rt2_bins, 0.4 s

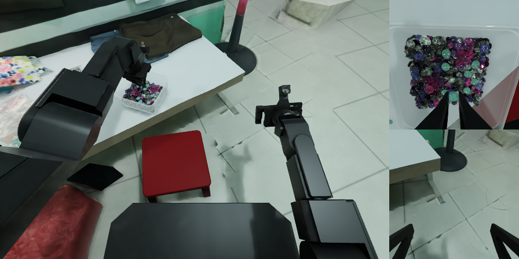R 611 -264 80, 85 -7 -52, 0 -99 14, 99. L 718 230 89, 12 -3 -99, -31 -95 0, 13. Base. Camera 219 25 588, 50 0 -86, 0 -100 0

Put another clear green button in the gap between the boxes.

0 128 128 128 128 128 128 2 109 171 144 128 127 134 230 128 128 128
